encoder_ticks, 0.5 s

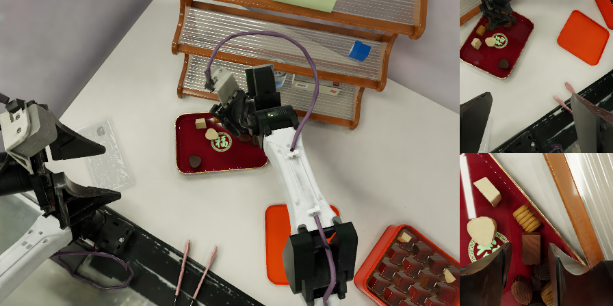R joints 44 147 129 -38 -27 -34, 403 149 46, 7 69 -73, 100 -9 1, 38. L joints -2 35 69 -68 35 5, 135 213 319, 70 -56 -44, -50 -83 24, 86. Camera 150 -2 761, 23 14 -96, 51 -86 0
2548,3722,3521,1621,1738,1661,38,2027,2447,2833,1279,2447,2108,86

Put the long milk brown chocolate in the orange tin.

2549,3729,3482,1663,1738,1654,38,2027,2447,2833,1279,2447,2108,86
